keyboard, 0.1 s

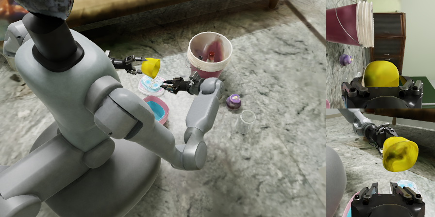R -2 1063 788, -74 50 45, 52 1 85, 28. L -86 1037 888, 100 1 -7, 1 -100 0, 87. Camera 1332, 0 86 52, 100 0 0

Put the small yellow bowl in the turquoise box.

R> a7 r14 w8 i2 q2 j2 z7 L> x41
